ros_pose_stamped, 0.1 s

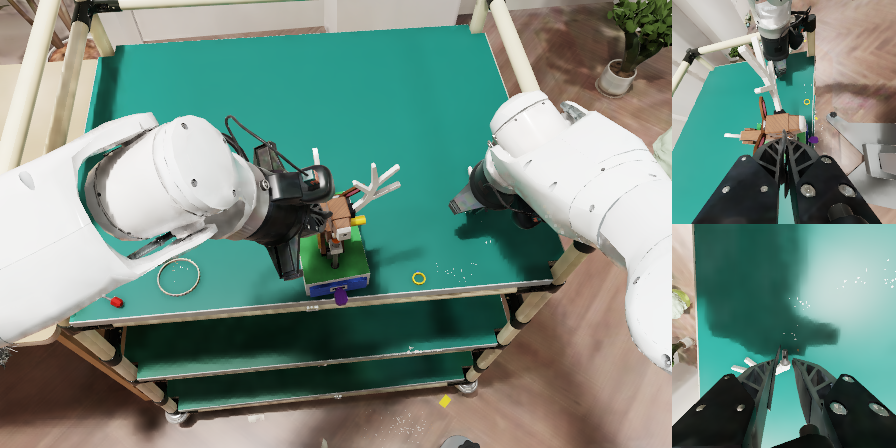R 627 -274 21, 29 -3 -96, -40 91 -15, 23. L 509 -3 203, 31 -49 -82, -95 -13 -28, 0. Camera 179 6 746, 51 -5 -86, -9 -100 1
right_pose: {position: {x: 0.6267, y: -0.2736, z: 0.0208}, orientation: {x: -0.211, y: 0.966, z: -0.044, w: 0.141}}
right_gripper: {position: 0.0225}
left_pose: {position: {x: 0.5093, y: -0.0028, z: 0.2027}, orientation: {x: 0.694, y: -0.653, z: 0.293, w: 0.074}}
left_gripper: {position: 0.0000}

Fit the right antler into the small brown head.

right_pose: {position: {x: 0.6269, y: -0.2736, z: 0.0156}, orientation: {x: -0.211, y: 0.966, z: -0.045, w: 0.141}}
right_gripper: {position: 0.0000}
left_pose: {position: {x: 0.5092, y: -0.0028, z: 0.2026}, orientation: {x: 0.694, y: -0.653, z: 0.294, w: 0.074}}
